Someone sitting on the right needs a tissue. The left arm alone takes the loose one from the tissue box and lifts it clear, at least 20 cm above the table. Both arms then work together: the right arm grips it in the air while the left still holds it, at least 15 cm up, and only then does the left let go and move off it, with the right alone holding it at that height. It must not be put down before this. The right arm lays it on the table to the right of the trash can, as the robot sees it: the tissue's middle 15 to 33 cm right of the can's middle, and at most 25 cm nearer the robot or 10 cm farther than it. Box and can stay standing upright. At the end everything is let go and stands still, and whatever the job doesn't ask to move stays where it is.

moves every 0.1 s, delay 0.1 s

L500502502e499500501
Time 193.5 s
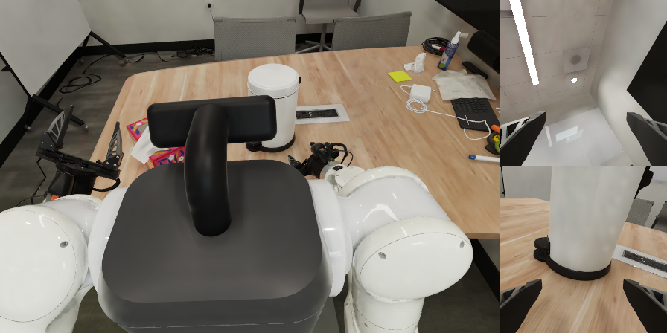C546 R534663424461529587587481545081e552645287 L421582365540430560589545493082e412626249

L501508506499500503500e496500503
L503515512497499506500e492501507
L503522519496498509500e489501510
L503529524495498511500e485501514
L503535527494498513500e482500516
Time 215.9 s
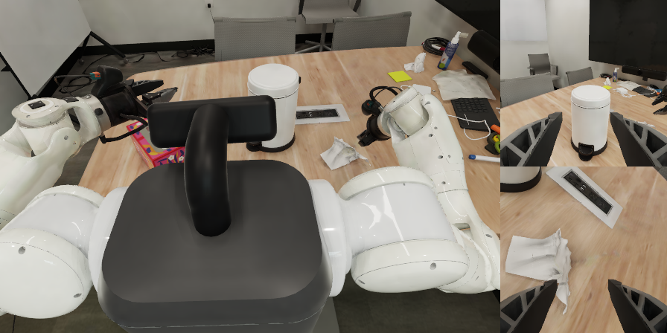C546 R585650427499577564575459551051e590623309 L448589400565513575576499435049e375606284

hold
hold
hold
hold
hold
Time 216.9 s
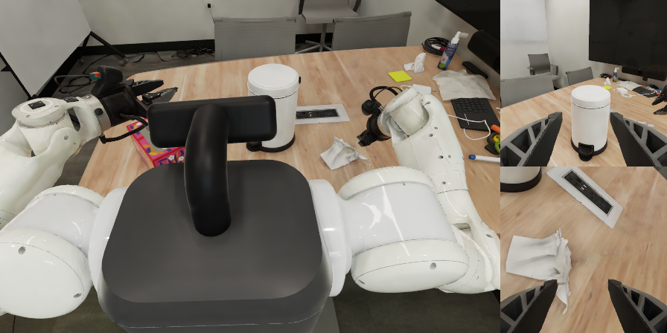C546 R585650427498577564575459551051e590623309 L448589400565513575576499435049e375606284

hold
hold
hold
hold
hold
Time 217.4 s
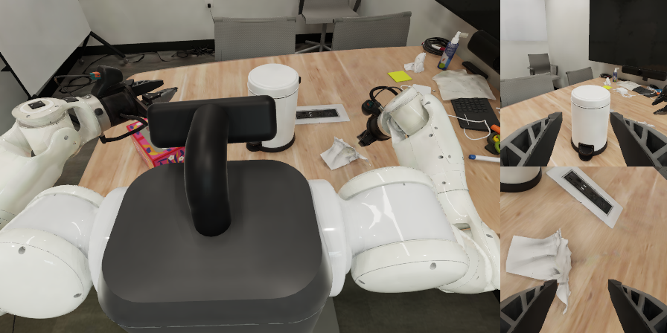C546 R585650427498577564575459551051e590623309 L448589400565513575576499435049e375606284

done
